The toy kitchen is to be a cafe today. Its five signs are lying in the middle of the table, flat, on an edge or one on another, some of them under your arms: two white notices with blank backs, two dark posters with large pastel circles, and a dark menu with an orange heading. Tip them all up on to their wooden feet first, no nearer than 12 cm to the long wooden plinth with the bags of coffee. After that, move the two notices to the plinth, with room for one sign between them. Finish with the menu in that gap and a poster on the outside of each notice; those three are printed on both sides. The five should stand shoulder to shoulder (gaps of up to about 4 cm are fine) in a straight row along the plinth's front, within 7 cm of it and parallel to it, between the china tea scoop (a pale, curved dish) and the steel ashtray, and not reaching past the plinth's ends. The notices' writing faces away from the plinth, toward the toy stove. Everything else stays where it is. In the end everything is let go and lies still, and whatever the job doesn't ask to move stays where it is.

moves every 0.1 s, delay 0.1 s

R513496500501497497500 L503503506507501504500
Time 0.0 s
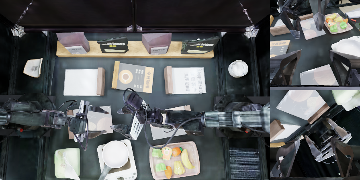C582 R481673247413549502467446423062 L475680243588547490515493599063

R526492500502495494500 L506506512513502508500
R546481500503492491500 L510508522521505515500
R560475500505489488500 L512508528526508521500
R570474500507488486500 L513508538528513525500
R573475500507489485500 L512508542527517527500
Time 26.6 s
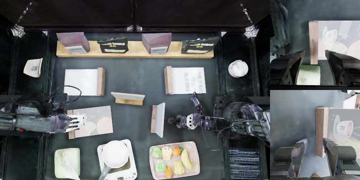C582 R541712244418556510444417507031 L430698241487599498402487488046

R504475496497497499500
R502470494495495497500
R502466496496493495500
R501464497497491495500
R500459497498491494500
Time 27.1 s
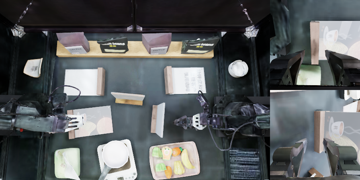C582 R547703242423564501436423507033 L429698241487599498402487488046

R501456499501492493500
R504451499502492492500
R507447500502493492500
R512441501504494491500
R517437502505495491500
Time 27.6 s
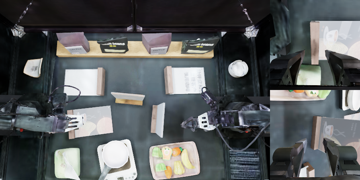C582 R553688240436577491423436498033 L429698241487599498402487488046

R522433503506495491500
R526431502506495491500
R529430502506495491500
R531430502505496492500
R526441503504497495500
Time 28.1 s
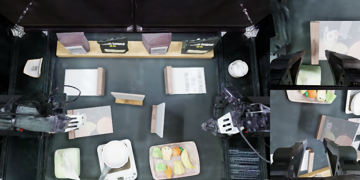C582 R567664240454588493413453486033 L429698241487599498402487488046

R521451503503498497500
R509467502
R500479501
R495486500500500504500
R494487500500500504500
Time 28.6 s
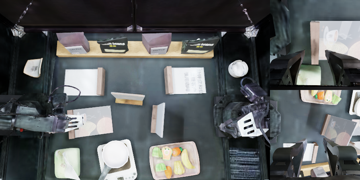C582 R575652241461592495410461482033 L429698241487599498402487488046

R494487501500501504500
R494488501500501504500
R495492500
R496495500
R498497500
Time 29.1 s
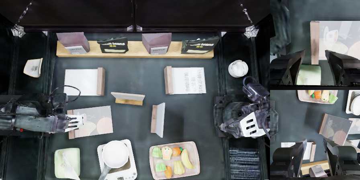C582 R574649241458591495411458483033 L429698241487599498402487488046

hold
hold
hold
L500510500
L498521500
L497525500
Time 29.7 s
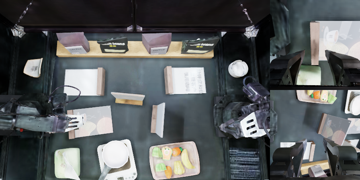C582 R574649241458591495411458483033 L429700241487599498402487488046

L497523500
L497517500
L497513500
L497508499500501501495
L499504499501501501495
